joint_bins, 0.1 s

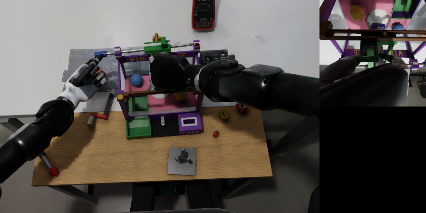R joints -108 -37 117 8 -33 -3 -13, 533 -15 205, 59 3 -81, -6 100 -1, 23, tips -6 89 168, -6 137 177, -16 97 119, -34 98 119, -51 98 109. L joints -60 46 -66 14 -118 -6 17, 607 155 193, 52 -74 43, 70 9 -70, 15, tips -14 99 168, -14 141 176, 1 103 122, 22 107 121, 38 110 118. Camera 149 -7 872, 40 1 -92, -3 -100 -3

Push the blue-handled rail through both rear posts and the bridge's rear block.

125 127 127 128 129 126 129 81 128 128 128 128 128 128 128 128 128 128 128 128 128 128 128 128 128 128 128 128 128 128 0 128 128 128 128 128 128 128 128 128 128 128 128 128 128 128
